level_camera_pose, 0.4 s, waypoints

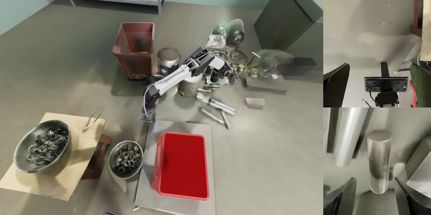R 381 747 603, 17 98 5, -16 8 -98, 53. L -492 301 -240, -45 89 12, 24 -1 97, 87. Camera 811, 0 88 47, 100 0 0
R595687401517598505484508402053 L377575190455589512524499597087

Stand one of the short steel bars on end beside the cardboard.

R593700400514599504484506401054
